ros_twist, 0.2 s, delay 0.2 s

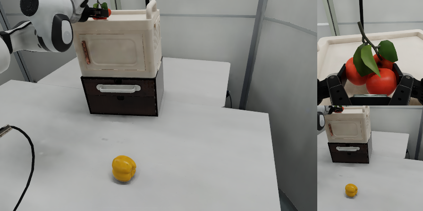R 925 85 463, 95 9 -30, 10 -100 0, 72. Camera 144 -566 662, 74 38 -56, 43 -90 -5

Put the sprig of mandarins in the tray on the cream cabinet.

twist: {linear: {x: 0.000, y: 0.000, z: 0.000}, angular: {x: 0.00, y: 0.00, z: 0.00}}
gripper: {position: 0.032}
